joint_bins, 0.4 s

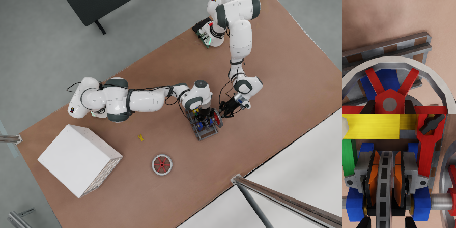R joints 34 41 27 -87 -57 126 -83, 510 39 157, 48 -8 -87, 18 98 1, 36. L joints -52 27 27 -120 -93 133 -25, 536 147 120, 11 -74 -66, 93 -16 34, 31. Camera 547 -258 1466, -16 9 -98, 56 83 -1

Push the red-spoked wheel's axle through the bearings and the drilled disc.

128 128 128 128 128 128 128 103 130 135 129 142 152 114 88 1
